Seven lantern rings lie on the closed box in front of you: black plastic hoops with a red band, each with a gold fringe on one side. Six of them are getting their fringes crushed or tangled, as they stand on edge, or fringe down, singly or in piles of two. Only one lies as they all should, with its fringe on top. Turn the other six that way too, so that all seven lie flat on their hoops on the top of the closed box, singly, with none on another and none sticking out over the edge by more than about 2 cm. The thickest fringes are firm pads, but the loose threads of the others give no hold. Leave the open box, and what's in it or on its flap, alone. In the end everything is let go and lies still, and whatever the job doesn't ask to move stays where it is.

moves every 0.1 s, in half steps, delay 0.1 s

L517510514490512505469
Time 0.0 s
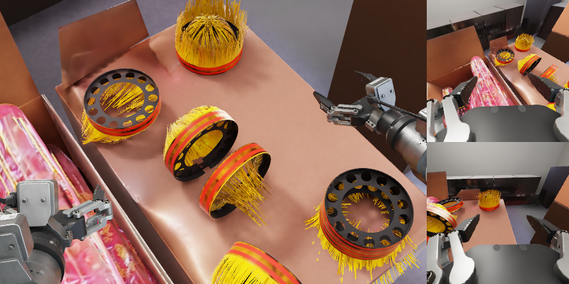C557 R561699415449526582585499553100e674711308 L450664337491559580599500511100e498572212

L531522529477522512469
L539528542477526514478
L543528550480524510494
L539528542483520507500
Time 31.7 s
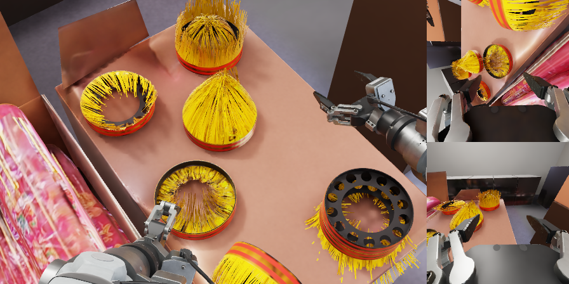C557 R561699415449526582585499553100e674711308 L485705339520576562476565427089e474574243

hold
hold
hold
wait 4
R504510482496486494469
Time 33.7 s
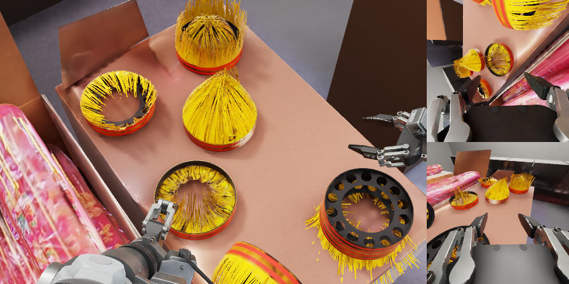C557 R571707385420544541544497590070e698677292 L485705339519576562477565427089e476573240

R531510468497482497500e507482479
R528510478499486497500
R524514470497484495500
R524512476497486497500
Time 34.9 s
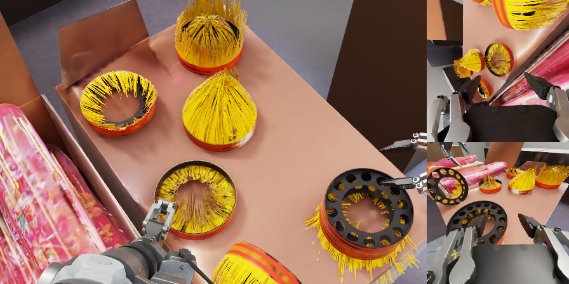C557 R581711371413549510512500599070e700671290 L485705339519576562477565427089e476573240

R506506502
hold
hold
hold
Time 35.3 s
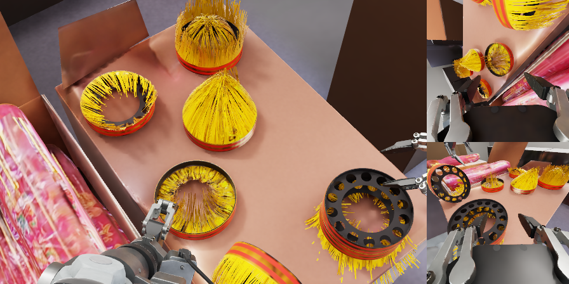C557 R581712372413549509511500599070e700670292 L485705339519576562477565427089e476573240

hold
R485522501
R472542503
R468550500
R472550502501500498500
R479542501
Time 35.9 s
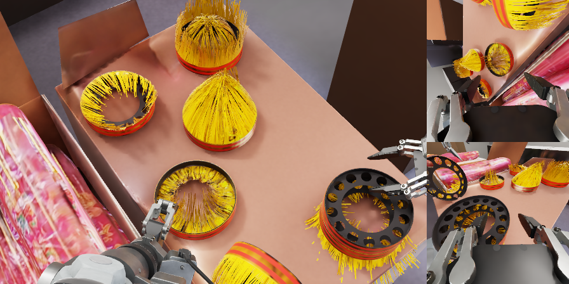C557 R576721372414549510511499599070e700667298 L485705339519576562477565427089e476573240

R484532499
R491516501498500499460
R497504501498500499460
R499498504500500500460
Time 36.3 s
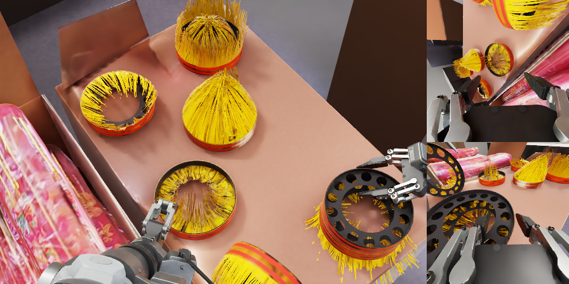C557 R573725372414550509510499599041e700664302 L485705339519576562477565427089e476573240

R501500503500500500474
R501500503500502500480
R501500503500502500480
R499500502500500500480
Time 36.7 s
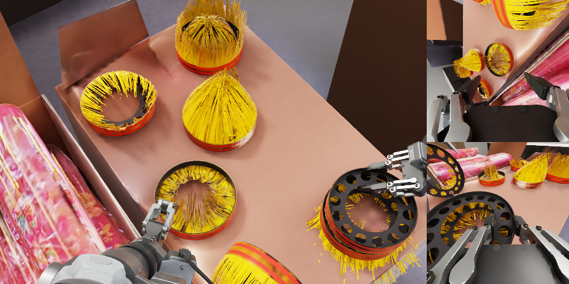C557 R574725372414550509511500599035e700665302 L485705339519576562477565427089e476573240

R498480499
R499460496
R494430494518502497490
R491414495534506492490
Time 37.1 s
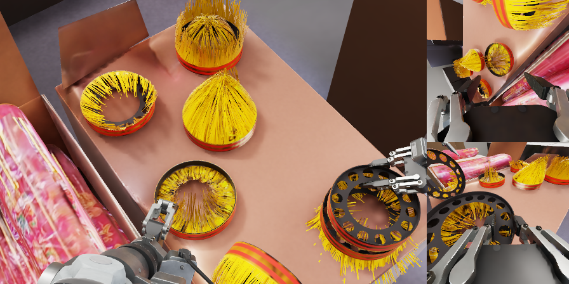C557 R574719373415552512512495599035e700667299 L485705339519576562477565427089e476573240

R479396500539506489490
R473390506537504489490
R462398528538502487490
R454412546538504485490
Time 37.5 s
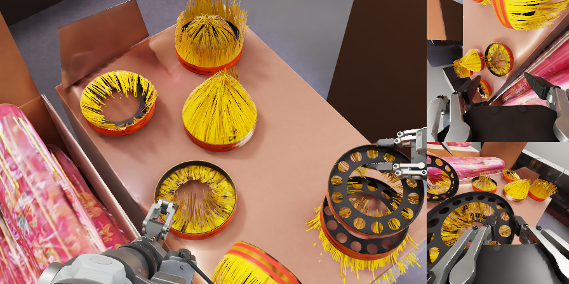C557 R570700376421554530515469594035e699669296 L485705339519576562477565427089e476573240

R462448538530502486490
R475478519518500491490
R486494512511500493490
R489496509508500496490
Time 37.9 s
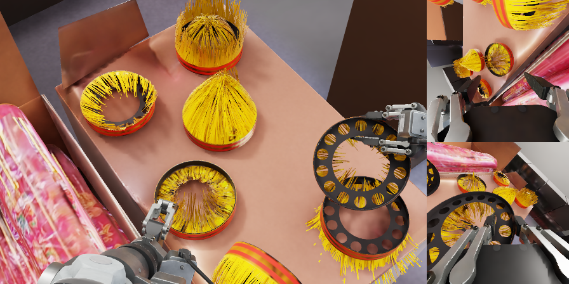C557 R564693383426554540513453587035e699664306 L485705339519576562477565427089e476573240

R491496510508500496490
R491498510508500496490
R489496507508500496490
R489498507506500496490
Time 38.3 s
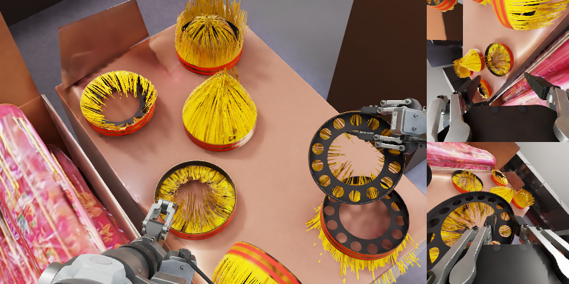C557 R563692385428554544513448584035e699661310 L485705339519576562477565427089e476573240

R492498504
hold
hold
hold
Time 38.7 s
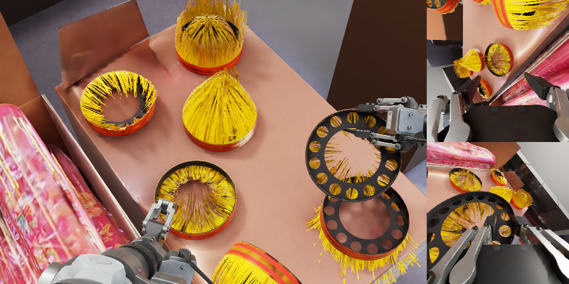C557 R562692386428554545512447584035e698659312 L485705339519576562477565427089e476573240

hold
R501500498532476479490
R501500498566452458490
R499500497574444452490
R497500495574444452490
R499500497574442452490
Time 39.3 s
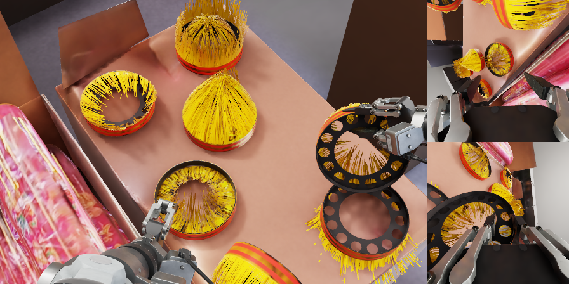C557 R562692386429554546463416540035e698657314 L485705339519576562477565427089e476573240

R499502496572442452490
R501502498574444452490
R499500497574444452490
R481504519552476462490
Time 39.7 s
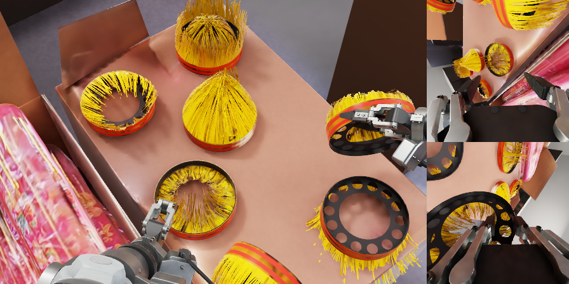C557 R562692386429554546431433472035e696653318 L485705339519576562477565427089e476573240

R468506546533508477490
R460520546523512480490
R462530547519510481490
R466530548516510484490
